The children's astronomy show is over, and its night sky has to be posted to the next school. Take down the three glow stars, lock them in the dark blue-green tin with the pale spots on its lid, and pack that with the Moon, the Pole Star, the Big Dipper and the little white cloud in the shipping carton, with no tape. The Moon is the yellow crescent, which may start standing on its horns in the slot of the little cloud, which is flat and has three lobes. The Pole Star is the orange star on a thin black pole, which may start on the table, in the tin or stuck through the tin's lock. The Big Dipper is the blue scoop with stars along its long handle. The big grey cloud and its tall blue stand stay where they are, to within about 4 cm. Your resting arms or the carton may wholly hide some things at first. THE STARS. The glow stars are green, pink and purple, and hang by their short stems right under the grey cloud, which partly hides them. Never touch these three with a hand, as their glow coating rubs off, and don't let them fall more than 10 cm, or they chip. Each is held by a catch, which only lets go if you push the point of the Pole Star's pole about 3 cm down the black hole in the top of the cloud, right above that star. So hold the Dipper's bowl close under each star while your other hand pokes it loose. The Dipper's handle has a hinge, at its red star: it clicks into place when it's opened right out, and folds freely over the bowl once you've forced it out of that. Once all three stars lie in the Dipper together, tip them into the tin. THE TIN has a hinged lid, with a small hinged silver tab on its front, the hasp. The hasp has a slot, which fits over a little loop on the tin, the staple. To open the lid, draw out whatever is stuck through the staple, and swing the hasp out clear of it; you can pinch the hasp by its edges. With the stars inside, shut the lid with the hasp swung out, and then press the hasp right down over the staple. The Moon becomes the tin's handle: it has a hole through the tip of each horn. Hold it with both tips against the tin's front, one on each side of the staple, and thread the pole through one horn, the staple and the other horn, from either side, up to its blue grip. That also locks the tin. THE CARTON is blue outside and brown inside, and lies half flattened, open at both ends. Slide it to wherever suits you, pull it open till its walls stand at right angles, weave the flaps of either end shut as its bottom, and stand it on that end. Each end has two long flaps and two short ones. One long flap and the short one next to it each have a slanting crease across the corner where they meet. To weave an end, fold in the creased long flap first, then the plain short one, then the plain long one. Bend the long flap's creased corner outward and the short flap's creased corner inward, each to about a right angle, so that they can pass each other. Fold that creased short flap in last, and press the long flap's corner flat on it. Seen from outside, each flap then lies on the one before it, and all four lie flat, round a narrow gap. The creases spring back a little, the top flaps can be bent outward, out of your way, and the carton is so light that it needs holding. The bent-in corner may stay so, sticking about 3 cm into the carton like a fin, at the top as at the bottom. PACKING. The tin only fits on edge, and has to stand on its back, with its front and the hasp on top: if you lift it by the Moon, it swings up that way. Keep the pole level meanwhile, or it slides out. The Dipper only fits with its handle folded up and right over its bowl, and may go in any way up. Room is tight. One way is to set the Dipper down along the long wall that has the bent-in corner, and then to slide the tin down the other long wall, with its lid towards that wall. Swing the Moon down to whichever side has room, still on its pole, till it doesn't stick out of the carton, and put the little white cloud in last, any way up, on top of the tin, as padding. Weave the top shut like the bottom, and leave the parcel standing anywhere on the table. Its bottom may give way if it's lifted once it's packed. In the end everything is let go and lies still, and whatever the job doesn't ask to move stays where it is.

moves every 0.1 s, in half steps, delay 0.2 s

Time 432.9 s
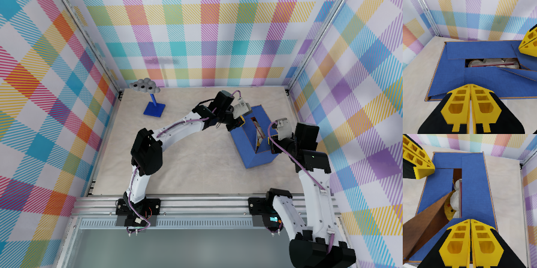C560 R576664338483569571597498525000 L549665360579557523527501404000

R497514488491498501500 L496508498
R497514488491498501500 L496508498
R498510489494500502500 L496508498
R498510489494500502500 L496508498
R498510489494500502500 L496508498
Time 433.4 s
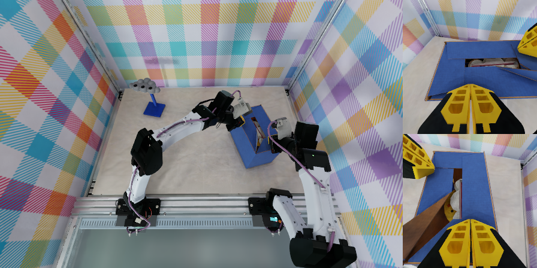C560 R576664338483570570597497526000 L549665360579557523527501404000

R498510489494500502500 L496508498
R498510489494500502500 L496508498
R498510489494500502500 L496508498
R498510489494500502500 L496508498
R496510491494500502500 L496508498
R497510492494500502500 L498508497
R499510491 L498508497
R499510491 L496508498
R507502488494484502500 L484482494499516503500
R514494486493470500500 L472458487500530500500
R519490485493460500500 L470444460503520493500
R519484489498456497500 L472432437507506481500
R517480493504460492500 L478426428510496476500
R526476502509470489500 L496406426515500468500
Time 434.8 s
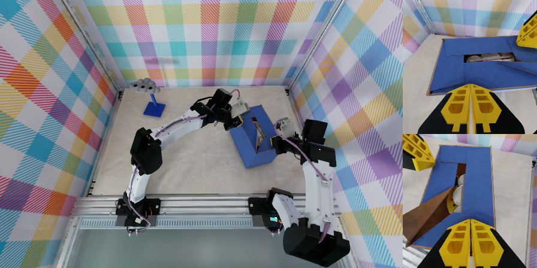C560 R579664336470573561592504539000 L543667357576562517523498403000

R522476507513480487500 L530344463529502454500
R519480511513490487500 L543304495539504443500
R519482514514496486500 L546294522542502441500
R520482515514498486500 L543308524539504443500
R521482517514500488500 L542318523538504446500
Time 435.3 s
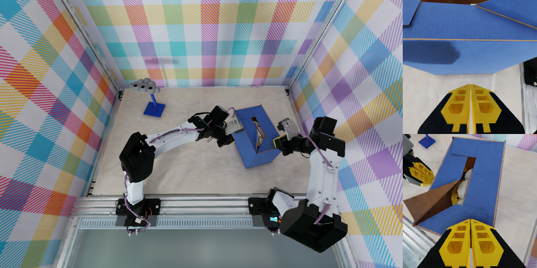C560 R579664334462575554586507551000 L538679343569572511525491404000

R519482518514502488500 L541320521536504447500
R519482518512502489500 L539326519536504449500
R518482519512502489500 L537344519534504453500
R530476523512500489500 L533372488527508458500
R538472525511496491500 L526408453520512462500
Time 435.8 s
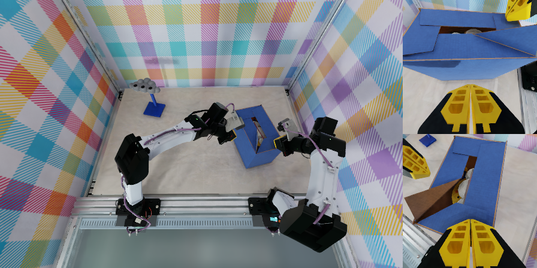C560 R580664333462575554585506552000 L539669345574565516525495403000

R533474521510494493500 L520448451513510472500
R519492518509496496500 L536488439508514480500
R508506516511500498500 L553510443506512484500
R503506515510502501500 L545516460506510487500
R501518512508502502500 L554526480503506491500
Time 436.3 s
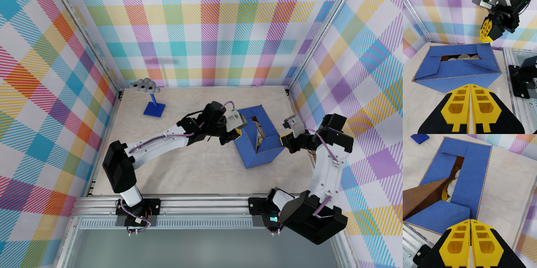C560 R586662336466576556586501551000 L542655337584551517520500402000

R501524512508502502500 L564532505504500492500
R498522508506500501500 L565534511504498495500
R497516507 L561532515503498498500
R497514507 L553514510505498497500
R497514507 L549502513507496496500
